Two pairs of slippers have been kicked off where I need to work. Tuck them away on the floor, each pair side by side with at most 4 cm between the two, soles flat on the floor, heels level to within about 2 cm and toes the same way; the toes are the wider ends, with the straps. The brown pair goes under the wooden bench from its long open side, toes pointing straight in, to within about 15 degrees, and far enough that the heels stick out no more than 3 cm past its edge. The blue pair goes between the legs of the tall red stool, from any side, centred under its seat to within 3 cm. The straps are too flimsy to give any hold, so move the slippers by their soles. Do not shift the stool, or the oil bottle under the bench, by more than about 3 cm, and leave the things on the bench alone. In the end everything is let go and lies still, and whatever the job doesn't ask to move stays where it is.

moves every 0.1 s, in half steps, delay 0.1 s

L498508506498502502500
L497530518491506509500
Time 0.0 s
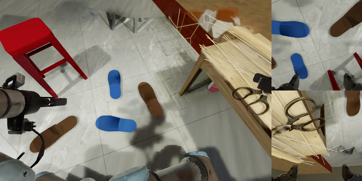C560 R595578305501554584400499501088 L412620306499588547400498502087

L493566539479514519500
L484608561466522530500
L475654576453532541500
L464696585439542548500
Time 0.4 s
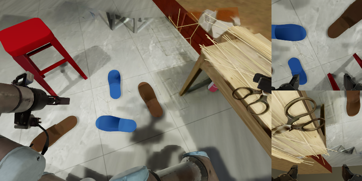C560 R595578305501554584400499501088 L411629312494592538401489509087

L451730582427552551500
L458688561441542540500
L449706548432546537500
L442720534426550535500
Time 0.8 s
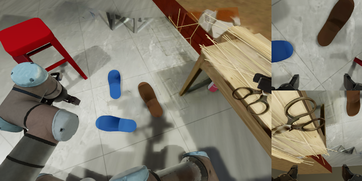C560 R595578305501554584400499501088 L406653321480597515408476532087

L431744519416554532500
L443694510432544525500
L440696496429544521500
L439688484429542515500
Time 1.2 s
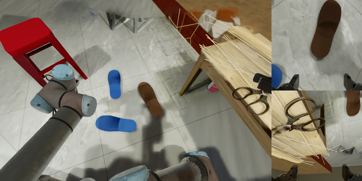C560 R595578305501554584400499501088 L398680323468594490421479557087

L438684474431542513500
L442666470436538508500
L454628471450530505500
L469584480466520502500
